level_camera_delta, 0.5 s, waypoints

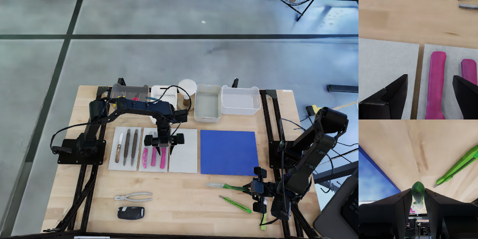R 289 970 119, -62 77 11, -18 0 -98, 18. L -65 958 280, 4 75 -66, -100 0 -5, 45. Camera 1024, 0 90 43, 100 0 0

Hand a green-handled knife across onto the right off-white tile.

R385462514495560492482 L598448445484452495501
